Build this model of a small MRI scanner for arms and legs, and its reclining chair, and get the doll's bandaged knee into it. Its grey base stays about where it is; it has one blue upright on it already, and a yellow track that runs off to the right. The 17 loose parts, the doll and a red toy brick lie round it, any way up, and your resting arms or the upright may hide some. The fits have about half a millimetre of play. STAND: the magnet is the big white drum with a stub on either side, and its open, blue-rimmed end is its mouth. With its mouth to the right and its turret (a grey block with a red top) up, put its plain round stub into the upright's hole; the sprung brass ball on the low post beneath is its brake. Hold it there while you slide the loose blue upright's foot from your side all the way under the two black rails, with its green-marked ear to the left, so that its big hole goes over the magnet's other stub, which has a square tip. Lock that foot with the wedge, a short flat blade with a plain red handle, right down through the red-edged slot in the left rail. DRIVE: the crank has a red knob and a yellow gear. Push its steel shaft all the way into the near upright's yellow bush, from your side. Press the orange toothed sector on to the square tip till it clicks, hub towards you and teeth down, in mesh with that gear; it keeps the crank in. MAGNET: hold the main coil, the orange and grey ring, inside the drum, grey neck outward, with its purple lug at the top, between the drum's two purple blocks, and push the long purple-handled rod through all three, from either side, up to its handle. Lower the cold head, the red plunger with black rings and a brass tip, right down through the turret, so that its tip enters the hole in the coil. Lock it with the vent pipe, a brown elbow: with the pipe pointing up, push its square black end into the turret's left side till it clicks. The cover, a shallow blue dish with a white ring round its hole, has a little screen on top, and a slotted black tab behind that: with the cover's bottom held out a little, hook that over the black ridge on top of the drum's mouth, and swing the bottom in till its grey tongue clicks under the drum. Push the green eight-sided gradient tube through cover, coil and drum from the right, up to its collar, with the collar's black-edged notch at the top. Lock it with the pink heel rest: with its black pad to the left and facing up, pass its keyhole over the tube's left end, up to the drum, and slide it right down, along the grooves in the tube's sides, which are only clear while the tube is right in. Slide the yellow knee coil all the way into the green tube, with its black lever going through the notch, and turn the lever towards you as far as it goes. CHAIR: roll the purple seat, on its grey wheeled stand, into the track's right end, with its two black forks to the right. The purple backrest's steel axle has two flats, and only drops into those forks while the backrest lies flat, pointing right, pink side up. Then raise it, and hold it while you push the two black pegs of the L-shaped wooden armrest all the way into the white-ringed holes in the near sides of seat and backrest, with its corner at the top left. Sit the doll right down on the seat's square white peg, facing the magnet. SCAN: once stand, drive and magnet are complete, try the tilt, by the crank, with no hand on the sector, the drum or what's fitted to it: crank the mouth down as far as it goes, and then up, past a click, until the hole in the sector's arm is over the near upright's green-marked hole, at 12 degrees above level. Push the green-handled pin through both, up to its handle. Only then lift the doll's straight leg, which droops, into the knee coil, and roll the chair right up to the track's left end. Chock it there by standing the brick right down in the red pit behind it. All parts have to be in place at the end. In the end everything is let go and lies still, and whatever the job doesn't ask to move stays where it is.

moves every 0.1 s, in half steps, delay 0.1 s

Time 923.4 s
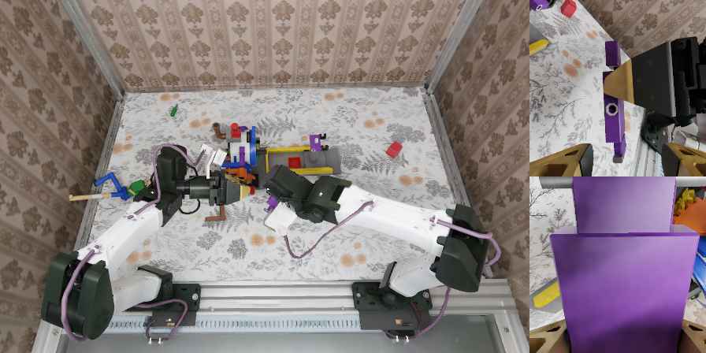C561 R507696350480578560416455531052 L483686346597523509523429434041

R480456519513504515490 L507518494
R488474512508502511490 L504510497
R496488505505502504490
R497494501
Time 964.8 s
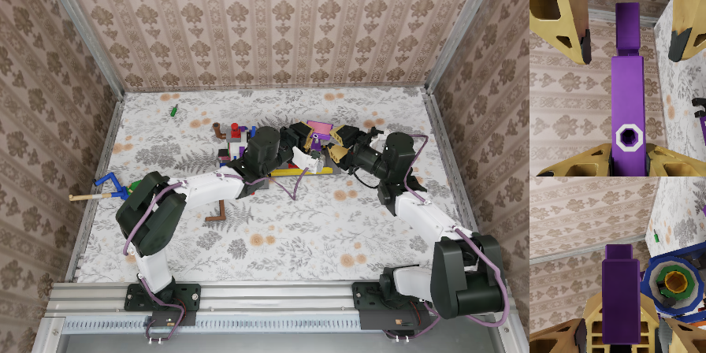C561 R536682379429517569499597475043 L526683385574518565499597475016

R496500509
R496498509
R498500510
R497500512
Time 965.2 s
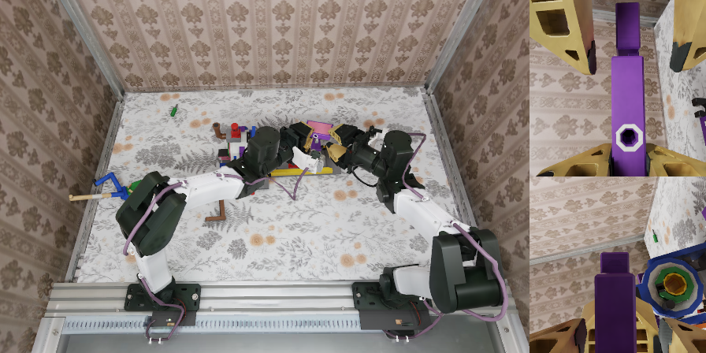C561 R536683380429518568499597474043 L526683385574518565499597475016

R497500512
R497498512
R498498510
R498498508
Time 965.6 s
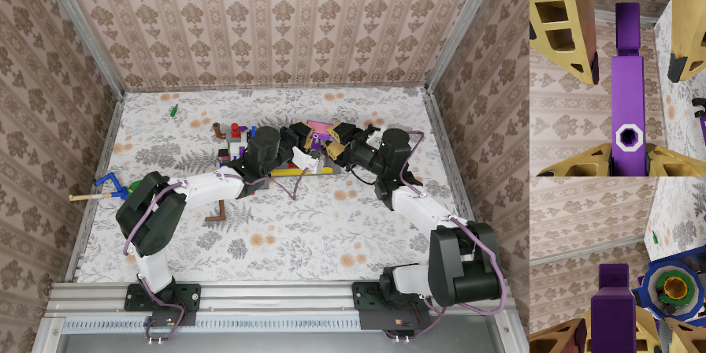C561 R535683382429518568500597475043 L526683385574518565499597475016

R498498504
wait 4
R499496502
R498496504
R498496504
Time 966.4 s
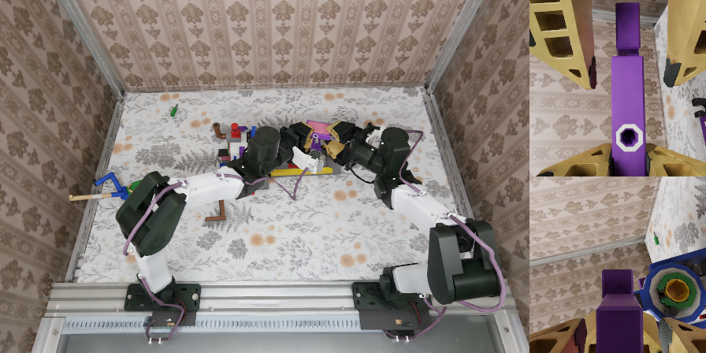C561 R535683383429517568500597475043 L526683385574518565499597475016

R498498504
R499502502500500500460
R499504502498500499460
R499504502498500499481
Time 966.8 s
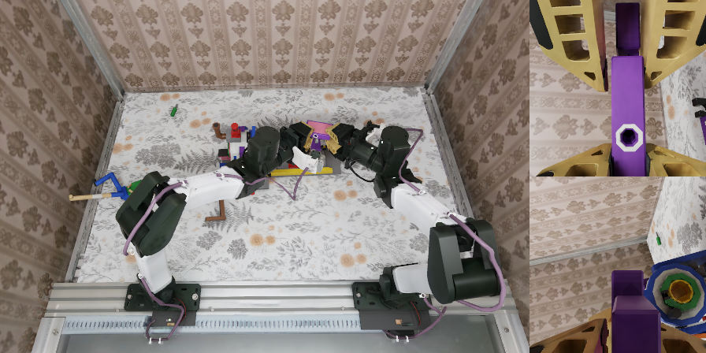C561 R534682383429517568499597476017 L526683386573518565499597475016

R500502500500500500485
R500502500500500500485
R500502500500500500485
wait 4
L500502500500500500514
L500502500500500500512
L500502500500500500510
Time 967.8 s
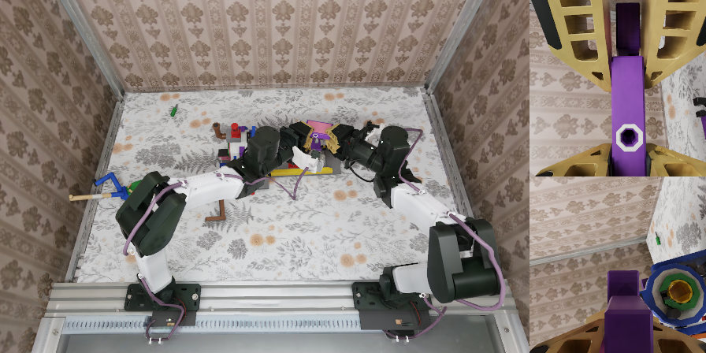C561 R534683384429517568500597475015 L526683386573518566499597475027

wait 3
L485498490
L473496483
L465496475
L463482471
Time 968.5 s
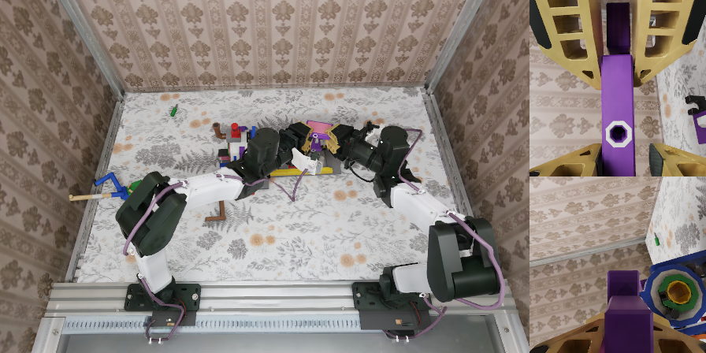C561 R534683384429517568500597475015 L525684385573519565498597474027

R502496501 L465478472
R502496501 L470478475
R502496501 L471480477
R502496501 L473480478
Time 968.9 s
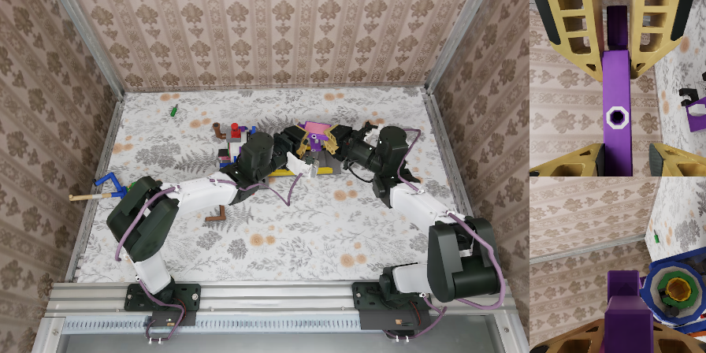C561 R533683383428517567500597475015 L522684382573519566498597475027

R502498501 L473482478
L472482480
L475482482
L480480486
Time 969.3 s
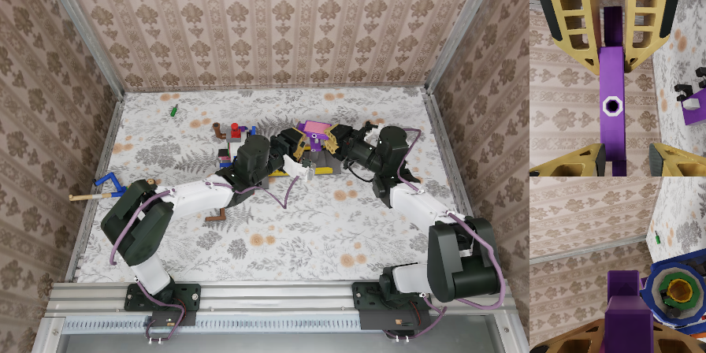C561 R534683383429517568500597476015 L520684380573519566498597474027

L483480490
L485484490
L485484490
L485484490
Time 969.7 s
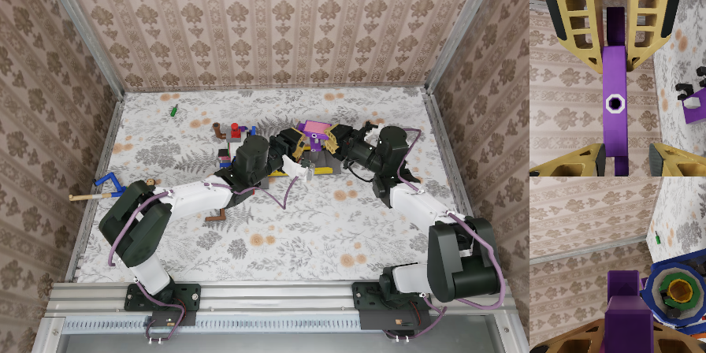C561 R534683384429517568500597476015 L519683379573518566498597475027

L486484491
L494492495
L498504495
L502512496
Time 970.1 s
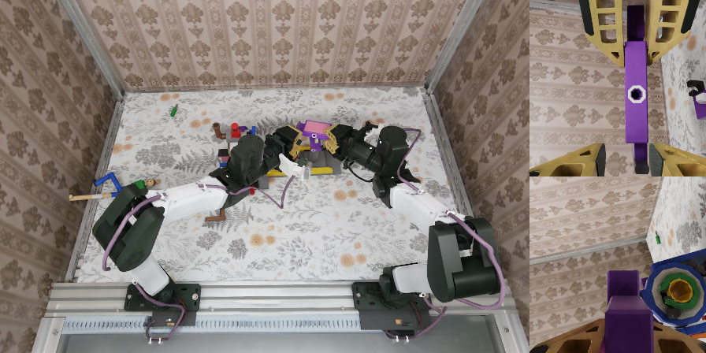C561 R534683384429517568500597476015 L517679379573516566500597476027

L501512498
L500506500
L500504500
hold
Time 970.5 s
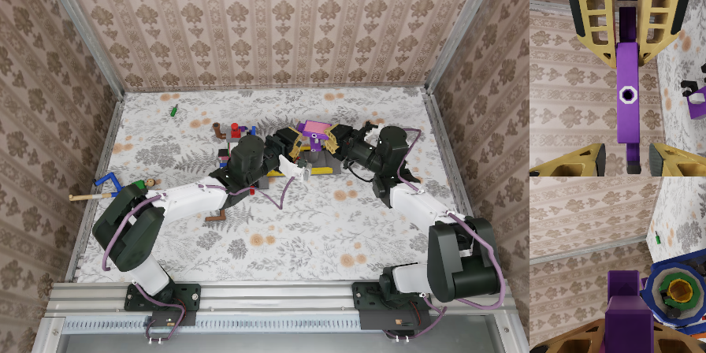C561 R534683384429517568500597476015 L517681378574517565499597475027

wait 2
R516504517504496502490 L504498497491496496500
R530508534509490504490 L507492494484492492500
R542518547515482505490 L507484494475488488500
R539524548520472505490 L505470498471482482500
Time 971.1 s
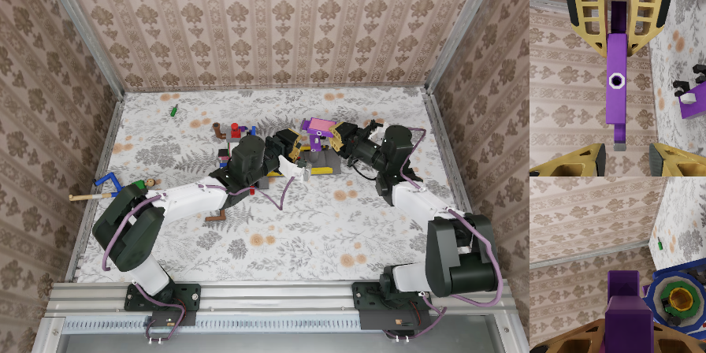C561 R540686388430515569498597476015 L517684378573522565500595468027

R534512536527466504490 L511452496469478476500
R530500525535464501490 L511440496468476474500
R529498514536464499490 L508440497466472473500
R528506507533466496490 L504446500462470473500
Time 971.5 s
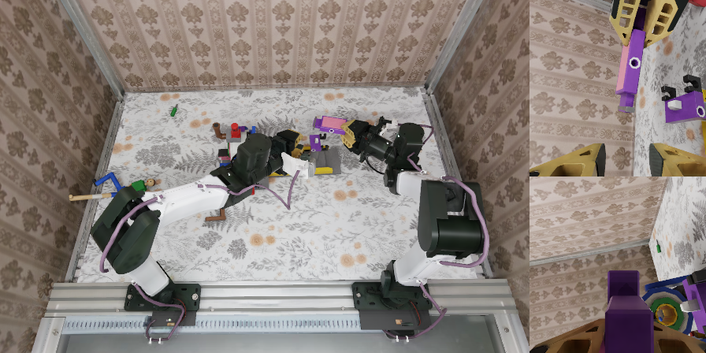C561 R548691394424509564496598482015 L518681377570527566509589455027

R527514499529468496490 L504450500460470472500
R526518497525470494490 L504452497457468473500
R523522493521474492490 L502452496456468472500
R521526492519476493490 L503454495454468471500
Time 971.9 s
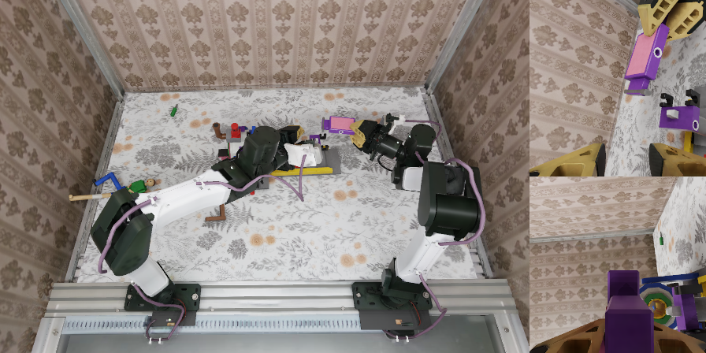C561 R554693395418503557498600492015 L519676377565533569525576440027

R519528493516478494490 L503458495454468471500
R516534494513480495490 L503464493453468473500
R503538495509484495490 L504470491452468475500
R491540496504488495490 L506478492451468477500
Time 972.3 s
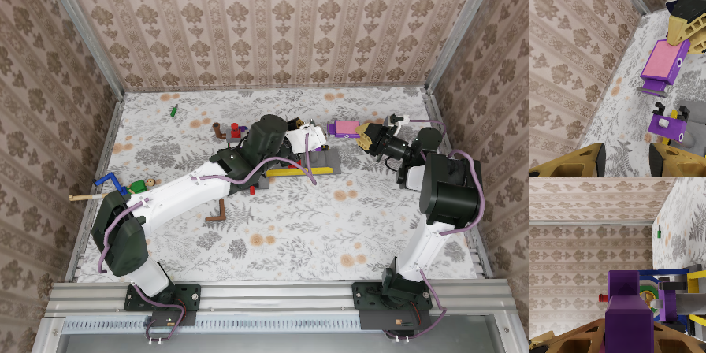C561 R558697394414500551500600500016 L519667376561540569545554429027

R486540498501490498490 L507490494450468479500
R485542499501492498490 L511502496447468481500
R489540499498492499490 L513512495446470483500
R487532498496492498490 L512512494450472485500
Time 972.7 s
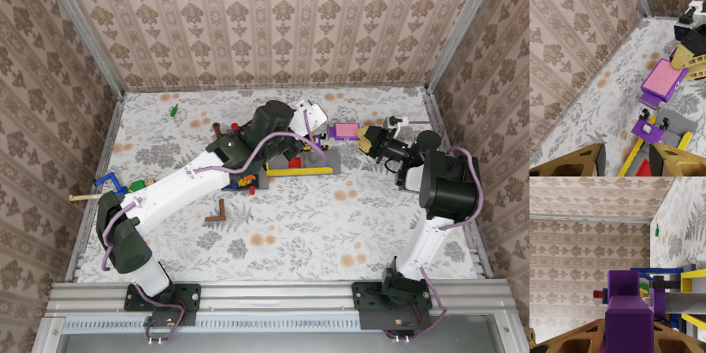C561 R558699394414500551501600502016 L520661375558546567559533426027

R488526497496492500490 L511516492460478490500
R488526497496494500490 L510514494464480492500
R487526498496494500490 L512512494465480490500
R487528498494494499490 L514508498467482491500
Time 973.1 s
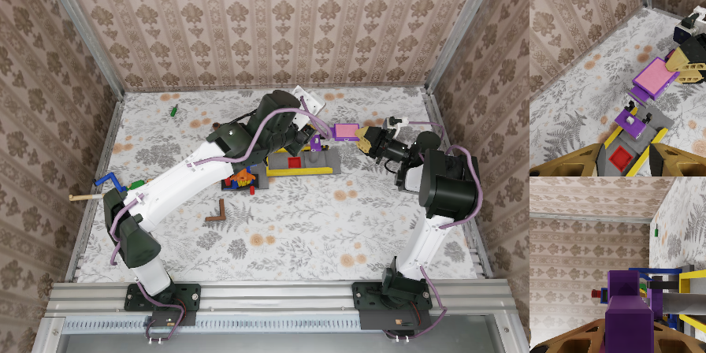C561 R558699394414499550501600504016 L519659375554554564569514429027

R490526498494494499490 L513506495469482490500
R494518499496496500490 L516508494468484489500
R498512499 L515514496474490494500
R499506502 L514518498483494499500
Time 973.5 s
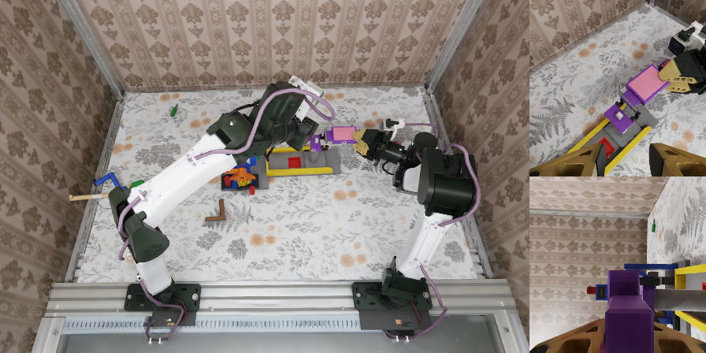C561 R557702393412500548502600502016 L519656375553558562576500435027

L513522500490496502500
L515520501494498504500
L516516503
L515516505
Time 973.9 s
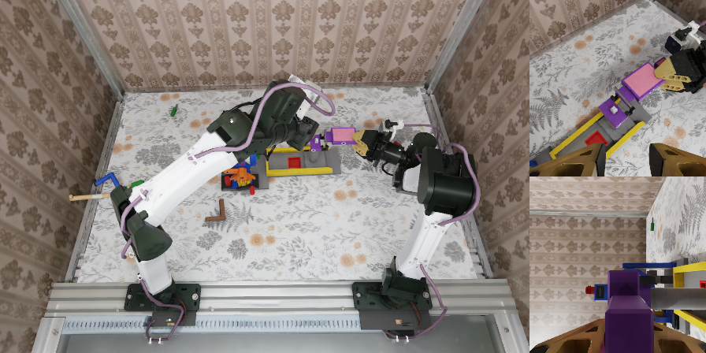C561 R556703393412501548501600501016 L519657374552561560577496436027

L514514504
L509506500
L505496498
L504492497
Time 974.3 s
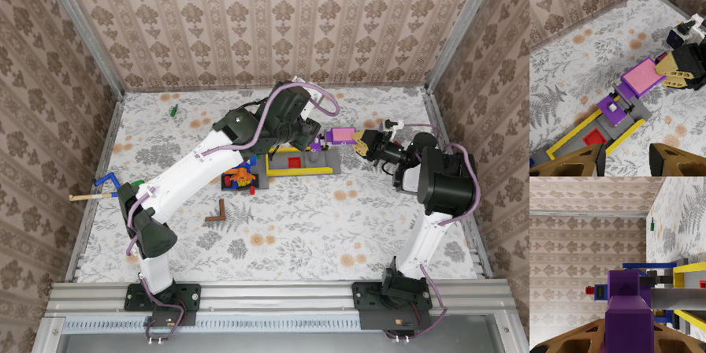C561 R556703394412501548501600501016 L521660375551563559577496436027

L504496497
L500498500
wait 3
R498500499
R496500498500498500490
R496502498500496500490
R496502498
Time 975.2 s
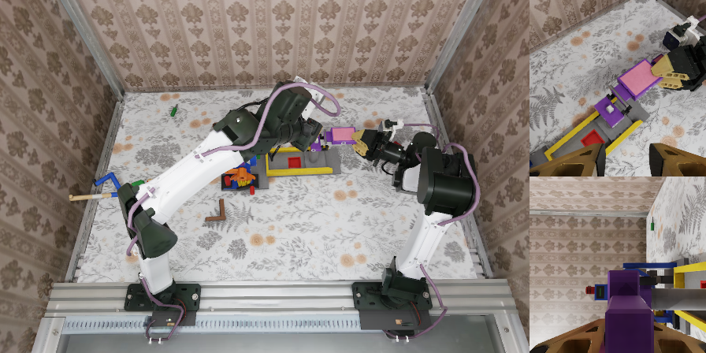C561 R556703394412501548501600501016 L521659374552562559577496436027

R497504496499496502490
R495506496
R495508496499494502490
R495504496
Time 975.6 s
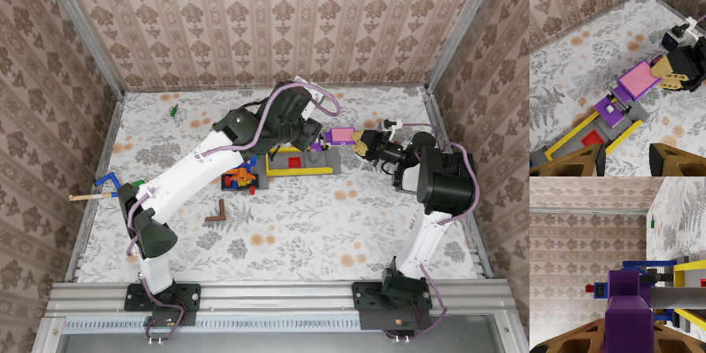C561 R556703393411501546501600500016 L521659374552562559577496436027

R497500496
R497498496
R499498497
hold
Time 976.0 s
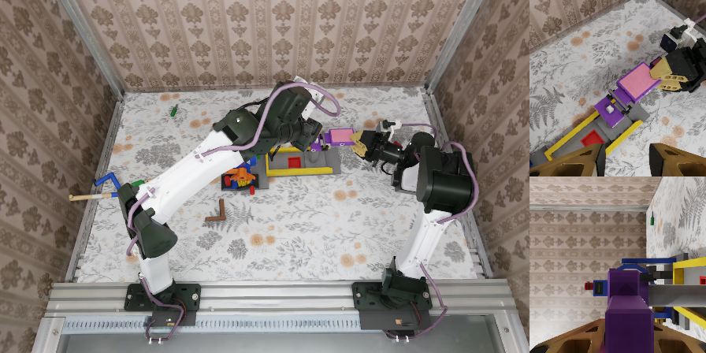C561 R555703393411501545501600500016 L521659374552562559577496436027

hold
hold
hold
hold
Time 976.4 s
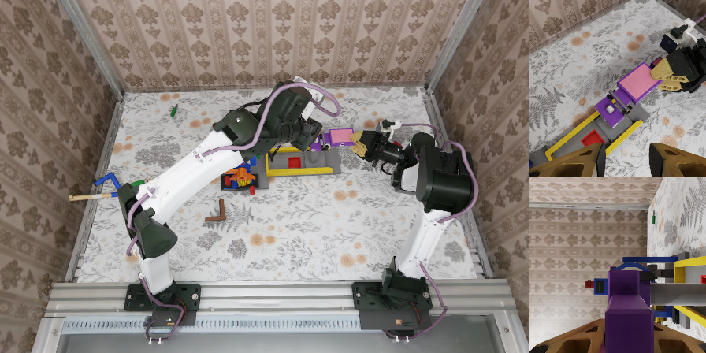C561 R555703393410500544501600501016 L521659374552562559577496436027

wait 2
R504502502
R506504501498502499490
R506504501
R506506501
R504506502
R504506502
R504506502
R504506502
R502506501
R503506499
R503504499
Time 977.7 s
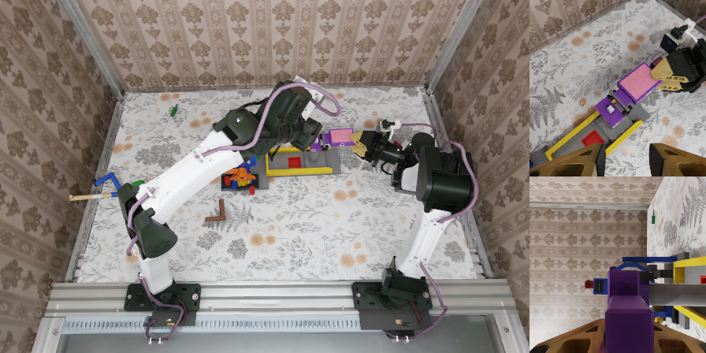C561 R555704393410500544501600501016 L521659374552562559577496436027

R503504499
hold
hold
hold
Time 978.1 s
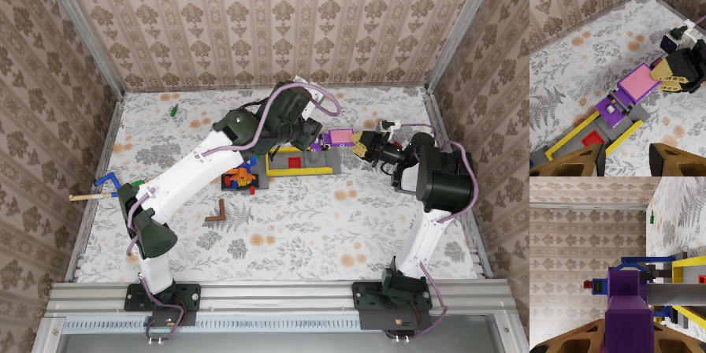C561 R555704393410501544501600501016 L521659374552562559577496436027

R503502499
R502504501
R500506500
R500508500
R500510500
R500510500
R500506500
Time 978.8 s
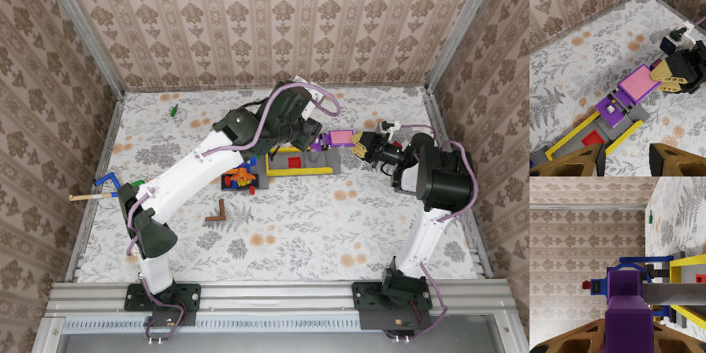C561 R555705393410501544501600499016 L521659374552562559577496436027

hold
hold
hold
hold
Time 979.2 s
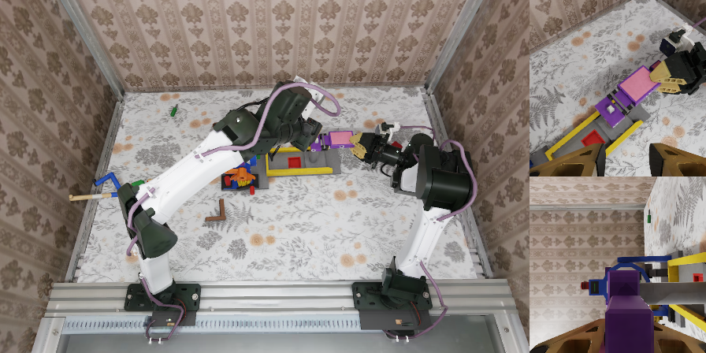C561 R555706393410501544501600498016 L521659374552562559577496436027

hold
hold
hold
hold
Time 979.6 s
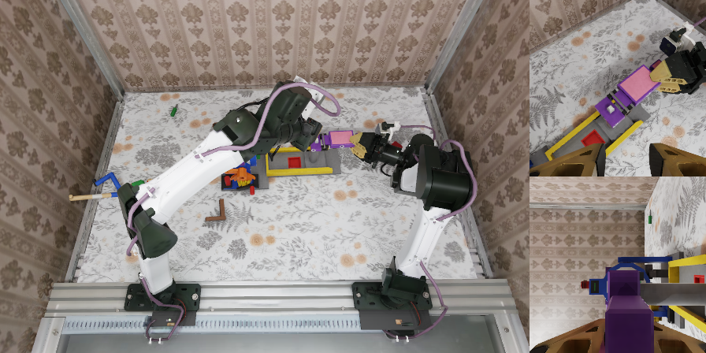C561 R555706393410501544501600500016 L521659374552562559577496436027

hold
R501506498
R501508498
R500512500
R500512500
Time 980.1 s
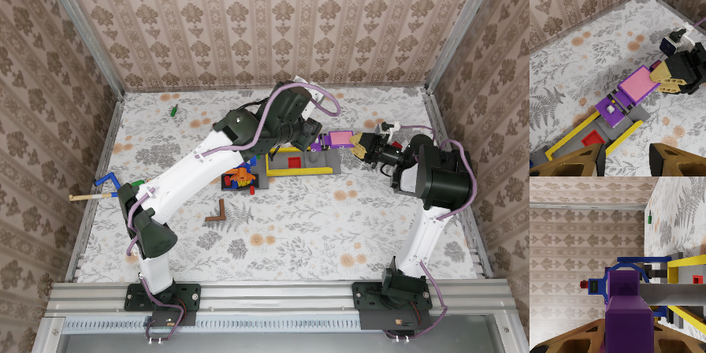C561 R555707393410501544501600500016 L521659374552562559577496436027

R500512500
R500510500
R500508500
R500508500
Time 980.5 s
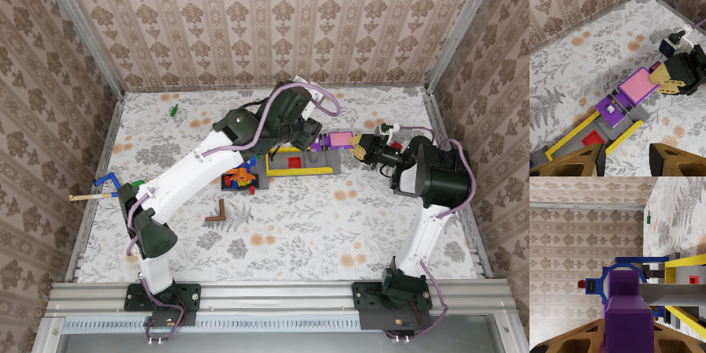C561 R555708393410500544501600502016 L521659374552562559577496436027

R500510500
R500510500
R500510500
R500510500
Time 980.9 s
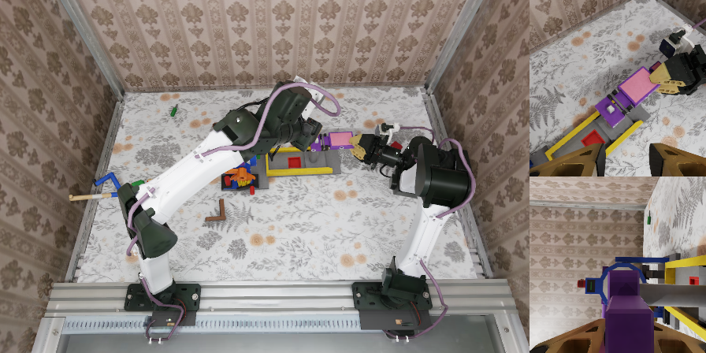C561 R555707393410500544502600503016 L521659374552562559577496436027

R500510500
R500510500
R500508500
R500508500
R500508500
R500508500
R500508500
R500506500
R500506500496500498490
R498506499
R495504497498498495490
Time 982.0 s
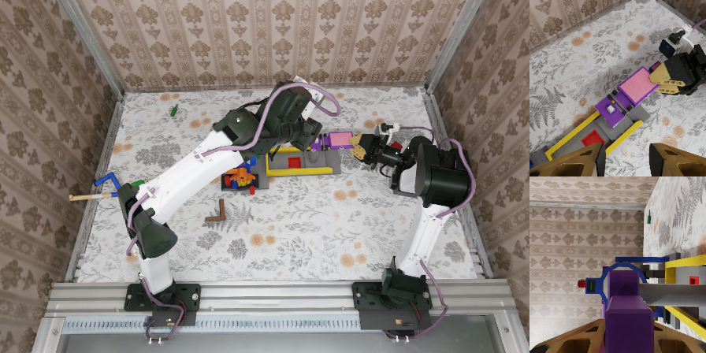C561 R555708393410500544501600502016 L521659374552562559577496436027

R495502497499500493490
R495502497499500493490
R495502497501500494490
R495502497501500494490
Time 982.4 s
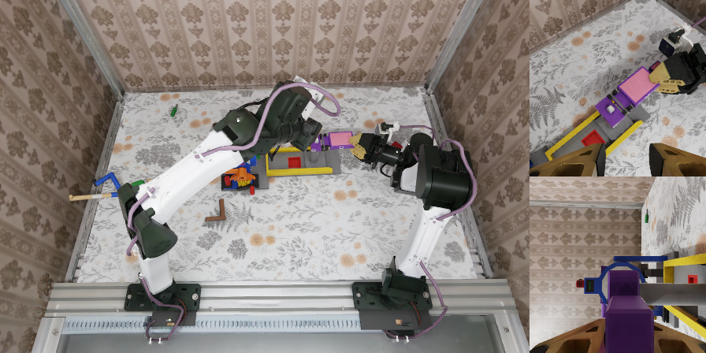C561 R555707393410502544503600501016 L521659374552562559577496436027

R495502497501500494490
R495500497501500494490
R495500496502500492490
R495500496502502492490
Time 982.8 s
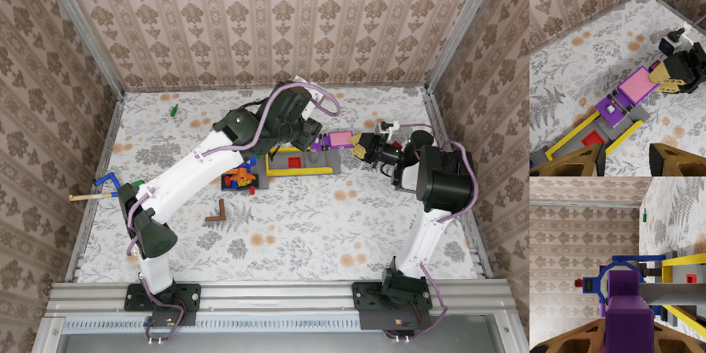C561 R555707393410504543504600501016 L521659374552562559577496436027

R495500496502502492490
R495500496502502492490
R495500496502502492490
R495500496502502492490
